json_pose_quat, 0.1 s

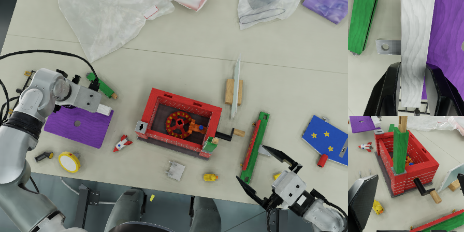R 227 -175 179, 54 79 -30, 84 -52 14, 82. L 325 279 75, 8 1 -100, -99 13 -8, 22. Camera 141 -16 837, 24 4 -97, 17 -98 0
{"right": {"position": [0.227, -0.175, 0.179], "rotation": [0.239, -0.684, -0.427, -0.542], "gripper": 0.082}, "left": {"position": [0.325, 0.279, 0.075], "rotation": [0.036, -0.660, 0.750, -0.023], "gripper": 0.022}}

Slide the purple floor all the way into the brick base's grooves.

{"right": {"position": [0.205, -0.167, 0.145], "rotation": [0.269, -0.649, -0.378, -0.602], "gripper": 0.083}, "left": {"position": [0.318, 0.265, 0.093], "rotation": [0.064, -0.576, 0.814, -0.041], "gripper": 0.000}}
